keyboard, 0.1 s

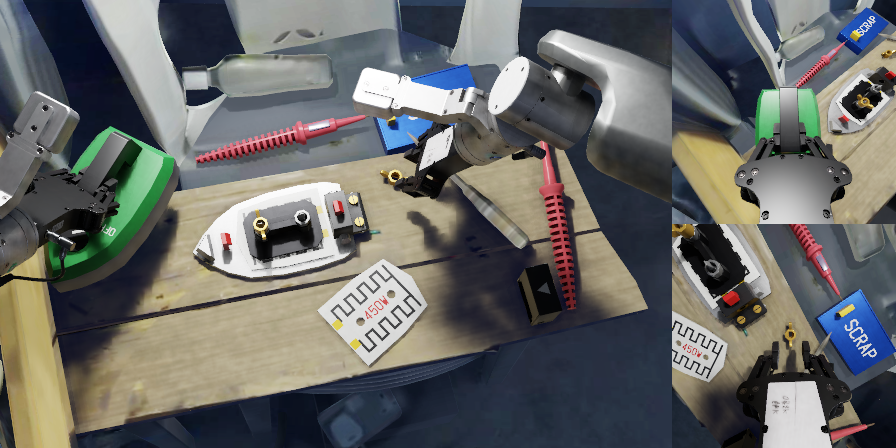R 88 1008 416, -41 90 13, 30 0 95, 30. L -253 923 363, 33 71 62, 89 0 -46, 22. Camera 1119, 0 95 33, 100 0 0

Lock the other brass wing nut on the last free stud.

L> x22
